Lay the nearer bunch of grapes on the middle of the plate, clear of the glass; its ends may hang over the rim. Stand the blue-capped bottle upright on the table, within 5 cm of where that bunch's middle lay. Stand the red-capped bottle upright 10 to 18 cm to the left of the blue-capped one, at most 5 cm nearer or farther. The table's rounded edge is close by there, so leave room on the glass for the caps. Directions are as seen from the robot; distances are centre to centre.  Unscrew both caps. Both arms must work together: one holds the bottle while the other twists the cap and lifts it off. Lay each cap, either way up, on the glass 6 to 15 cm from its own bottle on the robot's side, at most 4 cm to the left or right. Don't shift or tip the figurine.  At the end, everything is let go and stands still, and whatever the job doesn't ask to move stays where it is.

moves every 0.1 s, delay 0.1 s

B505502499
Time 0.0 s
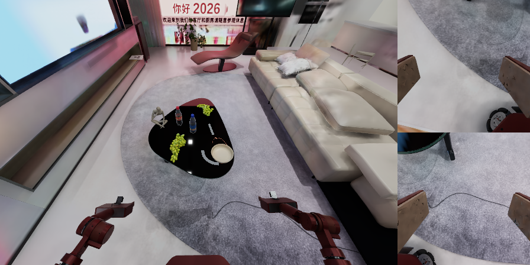C547 R598702316498585553600500504074e606631206 L397707309499588548600501501074e394631203 E500547

R500497502 L500501499 B509503499
R500497502 L501501499 B514505500
R500499502 L500501499 B517506500
R500499502 L500501499 B518507500
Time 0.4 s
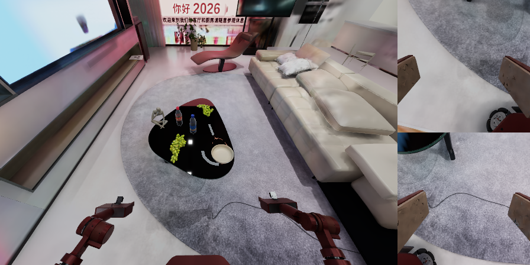C548 R598710314498585552600500504074e605639204 L397714308499588548600501501074e393638202 E500547

R500498502 B518507500
R501499501 B518507500
B518507500
B518507500
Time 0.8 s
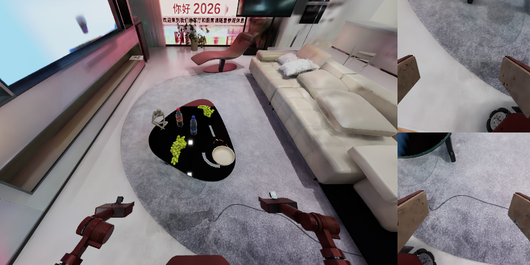C548 R602705310498585553600500504074e609634201 L401710305499588548600501501074e397634199 E500547

B518508500
B518508500
B518508500
B518507500
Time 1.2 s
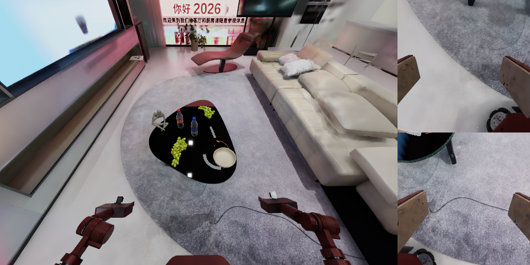C547 R596706315498585553600500504074e603636205 L395711309499588548600501501074e391635203 E500547

B518507500
B518507499
B518507500
B518507500
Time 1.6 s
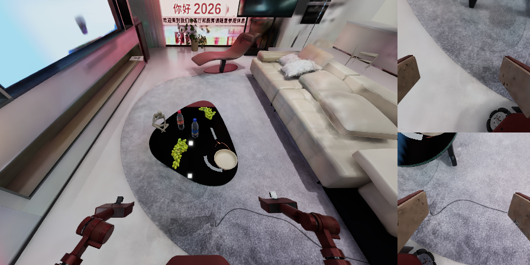C548 R600709311498585553600500504074e607638202 L399714305499588548600501501074e395638199 E500547

B518507500
B518507500
B518507500
B518507500
